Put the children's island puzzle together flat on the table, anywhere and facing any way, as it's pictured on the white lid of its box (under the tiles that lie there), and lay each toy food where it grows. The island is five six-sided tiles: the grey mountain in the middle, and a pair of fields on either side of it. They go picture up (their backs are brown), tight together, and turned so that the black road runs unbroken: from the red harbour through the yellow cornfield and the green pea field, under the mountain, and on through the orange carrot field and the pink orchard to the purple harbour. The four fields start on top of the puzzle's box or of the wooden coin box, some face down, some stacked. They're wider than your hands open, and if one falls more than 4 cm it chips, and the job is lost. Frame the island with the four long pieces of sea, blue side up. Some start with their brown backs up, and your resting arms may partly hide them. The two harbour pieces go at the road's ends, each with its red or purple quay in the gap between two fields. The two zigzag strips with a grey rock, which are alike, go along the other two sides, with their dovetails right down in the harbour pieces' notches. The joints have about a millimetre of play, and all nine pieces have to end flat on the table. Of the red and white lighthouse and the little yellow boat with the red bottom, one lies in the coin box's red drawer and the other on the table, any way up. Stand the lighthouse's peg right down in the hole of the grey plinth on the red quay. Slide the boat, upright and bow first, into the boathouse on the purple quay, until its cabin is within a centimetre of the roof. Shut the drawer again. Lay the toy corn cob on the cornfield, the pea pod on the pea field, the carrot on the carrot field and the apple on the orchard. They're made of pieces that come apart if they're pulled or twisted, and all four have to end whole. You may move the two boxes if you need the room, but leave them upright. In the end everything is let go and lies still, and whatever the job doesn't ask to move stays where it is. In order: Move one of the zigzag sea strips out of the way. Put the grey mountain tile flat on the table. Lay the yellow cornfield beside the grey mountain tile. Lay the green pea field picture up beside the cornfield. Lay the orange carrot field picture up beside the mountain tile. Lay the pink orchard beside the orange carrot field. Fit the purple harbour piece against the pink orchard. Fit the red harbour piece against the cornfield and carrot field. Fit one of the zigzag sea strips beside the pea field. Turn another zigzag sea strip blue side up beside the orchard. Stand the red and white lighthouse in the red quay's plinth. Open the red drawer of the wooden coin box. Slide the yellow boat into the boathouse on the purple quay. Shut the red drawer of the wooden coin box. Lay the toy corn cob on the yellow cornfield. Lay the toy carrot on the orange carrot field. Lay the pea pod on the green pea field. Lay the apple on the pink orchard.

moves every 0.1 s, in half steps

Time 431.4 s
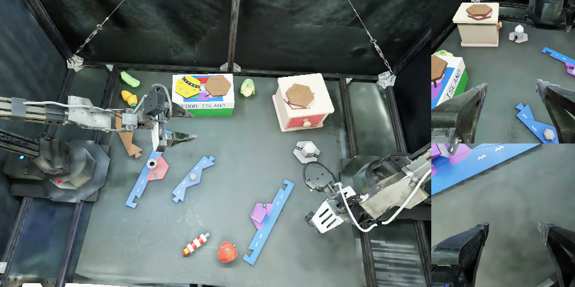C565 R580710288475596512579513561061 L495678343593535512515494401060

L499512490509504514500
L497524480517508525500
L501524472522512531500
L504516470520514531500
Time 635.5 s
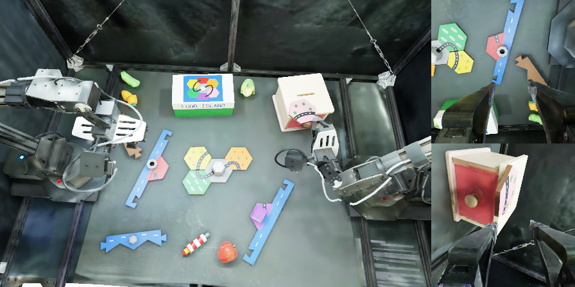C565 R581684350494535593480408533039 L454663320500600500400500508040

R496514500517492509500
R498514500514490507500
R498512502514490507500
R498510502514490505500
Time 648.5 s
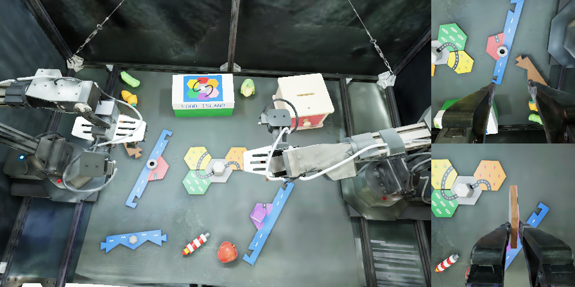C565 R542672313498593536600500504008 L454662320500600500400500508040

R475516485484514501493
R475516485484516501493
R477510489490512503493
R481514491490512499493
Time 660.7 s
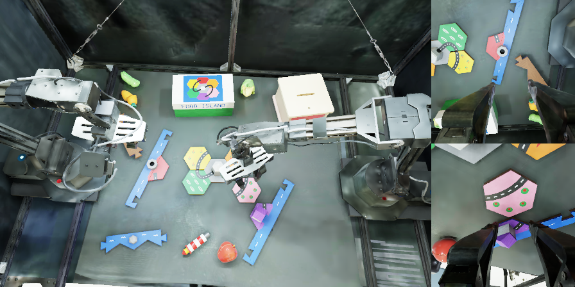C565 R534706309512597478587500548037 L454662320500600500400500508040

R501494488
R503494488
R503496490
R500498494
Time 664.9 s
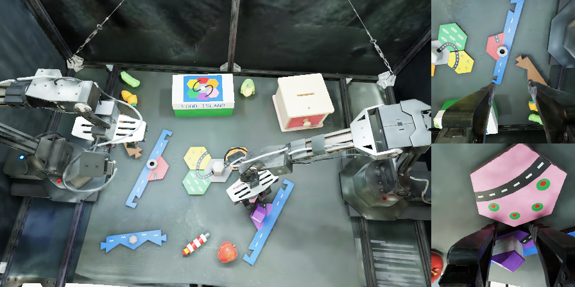C565 R539721298510597478588502548037 L454662320500600500400500508040

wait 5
R498496506
R495492512
R491492517
R483492521
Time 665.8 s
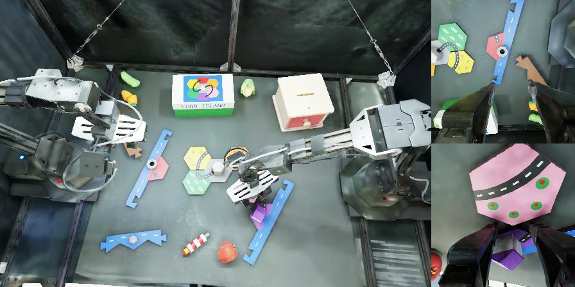C565 R539721298512597478587501549037 L454662320500600500400500508040

R481494523
R481494525
R483494523
R485494521
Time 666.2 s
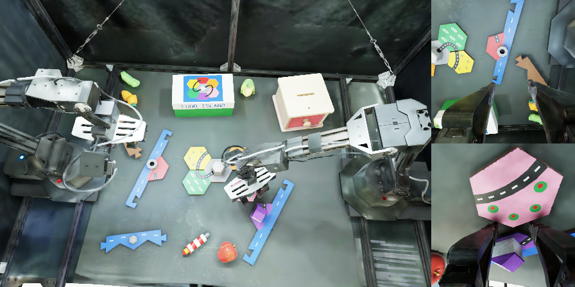C565 R538721300512597477587501549037 L454662320500600500400500508040

R485494519
R487496519
R485496519
R485496521
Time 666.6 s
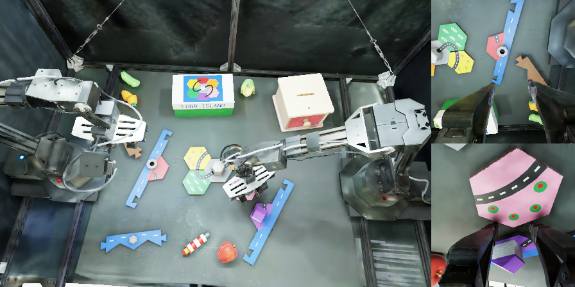C565 R537721301512597477587501549037 L454662320500600500400500508040

R487494521
R485494519
R487494519
R485496519
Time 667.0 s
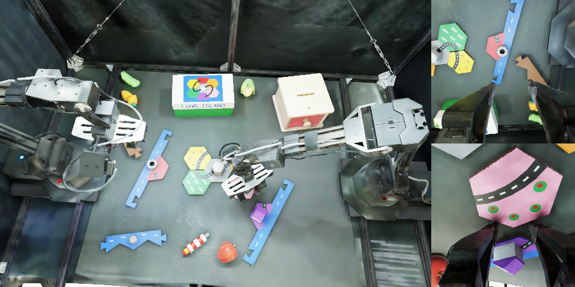C565 R536721302512597477587501549037 L454662320500600500400500508040

R487494521
R487494521
R487496521
R487496519
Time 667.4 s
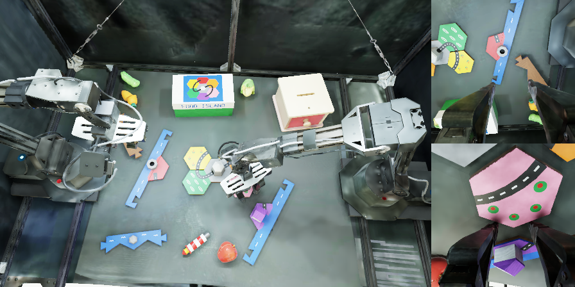C565 R535721304512597477587501549037 L454662320500600500400500508040

R489494517
R491494515
R491494513
R491494513
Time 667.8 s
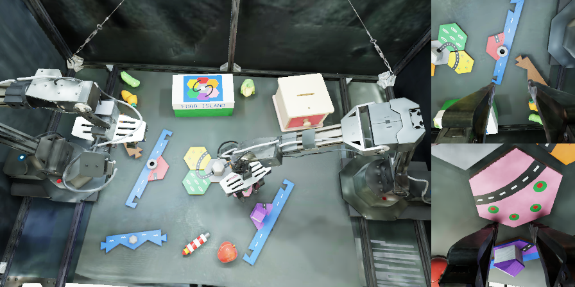C565 R535721304512597477587501549037 L454662320500600500400500508040

R491494513
R495496510
R496498506
hold
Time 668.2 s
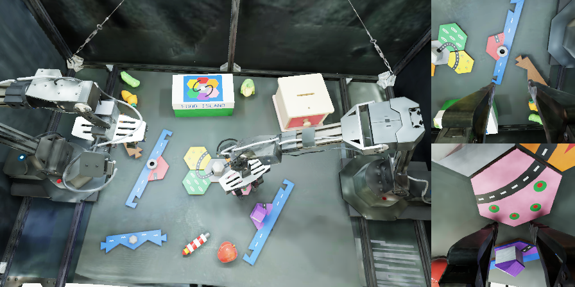C565 R534720305511597478588501548037 L454662320500600500400500508040

hold
hold
hold
R500502502
R498504506
R498502504
R498502504
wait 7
R502502498
R504502496
R506500494
R507500490
R507494490
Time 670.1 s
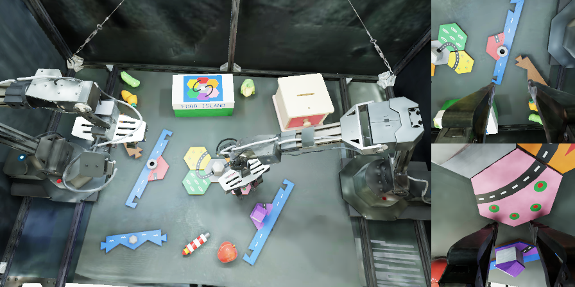C565 R534720306511597477588501548037 L454662320500600500400500508040

R506488492
R504480492
R504476492
R501452490502496504505
